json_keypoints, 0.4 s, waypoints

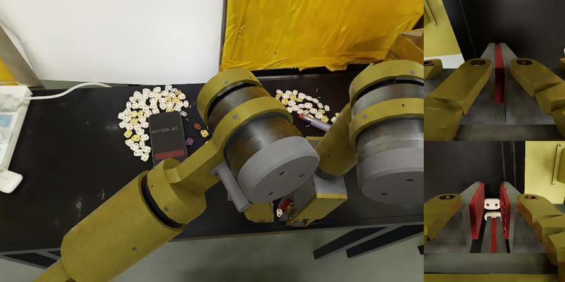R 362 -25 21, -1 2 -100, -100 7 1, 14. L 364 14 18, -3 -27 -96, 99 -11 0, 0. Camera 207 141 559, 51 -5 -86, -5 -100 2
{"right": {"points": [363.1, -26.6, 141.2, 379.6, -26.0, 21.1, 345.4, -23.5, 21.3]}, "left": {"points": [367.2, 47.3, 133.2, 373.9, 13.3, 17.9, 354.0, 15.5, 17.8]}}

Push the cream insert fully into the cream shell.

{"right": {"points": [363.0, -24.4, 140.0, 378.7, -24.2, 19.9, 346.1, -21.7, 20.1]}, "left": {"points": [367.3, 46.1, 133.1, 374.0, 11.8, 17.8, 354.2, 14.0, 17.7]}}
